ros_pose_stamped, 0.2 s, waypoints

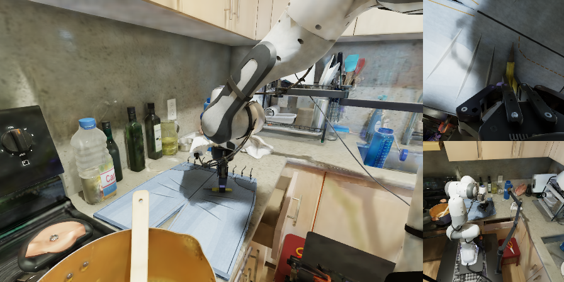R 479 -186 29, 0 0 -100, 48 -88 0, 14. Camera 201 372 432, 47 -81 -34, -86 -51 1
pose: {position: {x: 0.4792, y: -0.1858, z: 0.0290}, orientation: {x: -0.968, y: -0.249, z: 0.000, w: 0.001}}
gripper: {position: 0.0136}

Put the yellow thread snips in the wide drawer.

pose: {position: {x: 0.4754, y: -0.1878, z: 0.0578}, orientation: {x: -0.968, y: -0.251, z: -0.001, w: 0.001}}
gripper: {position: 0.0001}
